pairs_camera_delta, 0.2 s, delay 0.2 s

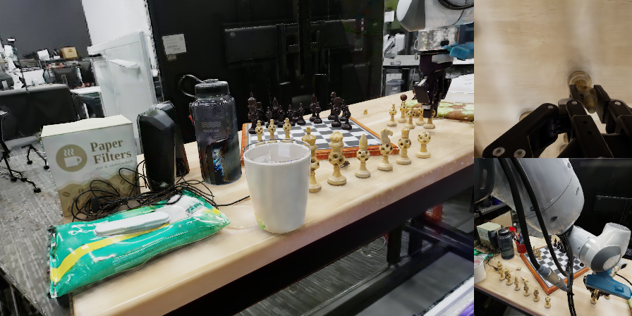R 533 -125 855, 10 94 31, -86 24 -46, 21. Camera 266, -9 -94 -33

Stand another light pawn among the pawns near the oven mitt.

position x=+6 y=+4 z=+12 rotation rx=+0.5 ry=-0.5 rz=-0.2 grip=-21
